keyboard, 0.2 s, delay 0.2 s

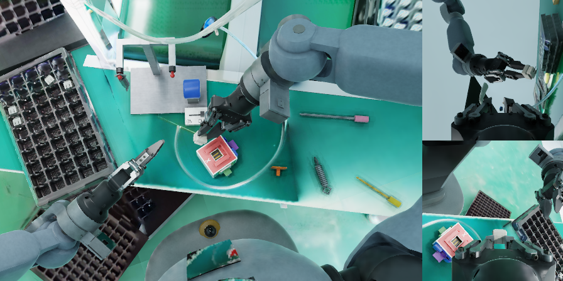R -17 909 179, -54 78 -32, -84 -50 21, 17. L -102 855 151, 72 -22 65, 8 97 23, 21. Camera 1129, 0 98 18, 100 0 0

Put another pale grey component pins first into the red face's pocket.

R> d5 f14 s2 i5 q5 l4 x14 L> x1
